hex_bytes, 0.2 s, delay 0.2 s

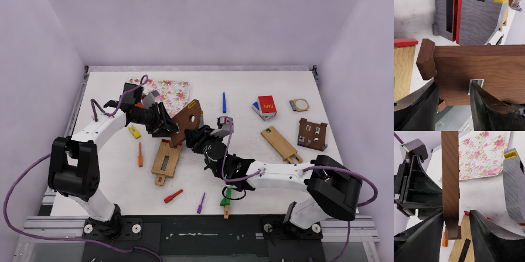R -12 760 467, -36 12 92, 74 65 20, 30. L -83 808 504, 73 64 24, 64 -76 10, 39. Camera 952, 0 85 53, 100 0 0

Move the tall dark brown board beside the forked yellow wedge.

800800800800800800A6E800800800800800800FFF
